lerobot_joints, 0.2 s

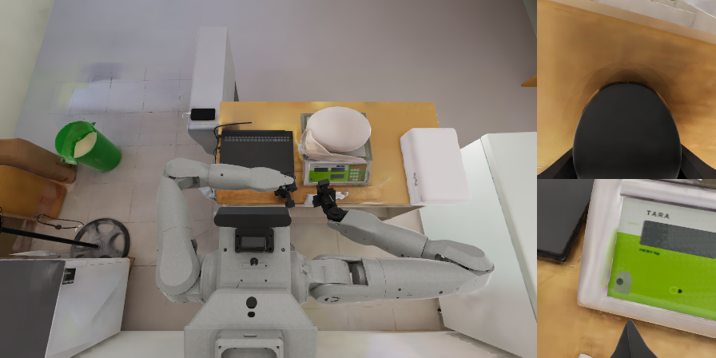R joints 24 -92 24 141 -76 2 -40, 378 -264 171, 77 20 -60, 26 -97 1, 0. L joints 67 19 -97 -109 -35 18 88, 393 -106 109, 16 6 -99, -26 97 1, 58. Camera 46 -36 1338, 30 0 -95, 1 -100 0
{"right_j1.pos": 23.8, "right_j2.pos": -91.8, "right_j3.pos": 23.8, "right_j4.pos": 140.8, "right_j5.pos": -76.4, "right_j6.pos": 1.6, "right_j7.pos": -39.7, "right_grip.pos": 0, "left_j1.pos": 66.9, "left_j2.pos": 19.0, "left_j3.pos": -96.9, "left_j4.pos": -108.9, "left_j5.pos": -34.5, "left_j6.pos": 17.8, "left_j7.pos": 87.6, "left_grip.pos": 65}

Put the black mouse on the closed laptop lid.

{"right_j1.pos": 23.8, "right_j2.pos": -91.8, "right_j3.pos": 23.8, "right_j4.pos": 140.8, "right_j5.pos": -76.4, "right_j6.pos": 1.6, "right_j7.pos": -39.7, "right_grip.pos": 0, "left_j1.pos": 69.0, "left_j2.pos": 19.3, "left_j3.pos": -94.5, "left_j4.pos": -110.2, "left_j5.pos": -32.6, "left_j6.pos": 17.2, "left_j7.pos": 89.6, "left_grip.pos": 59}
